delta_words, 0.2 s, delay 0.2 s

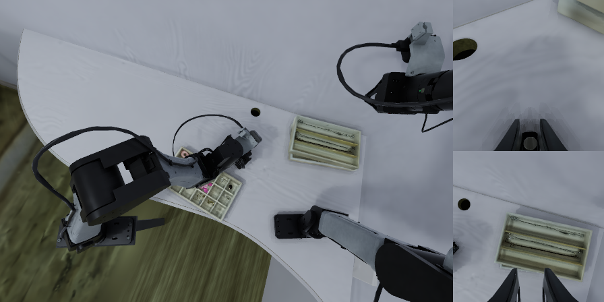R 338 355 233, 1 88 47, 100 -1 -1, 19. L 126 656 231, 67 47 57, 64 3 -77, 14. Camera 668, 7 95 29, 100 -7 0

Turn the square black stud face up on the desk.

R right 0 L left 27 up 36 away 3 tipaway 2 cw 3 tipleft 20 close 4
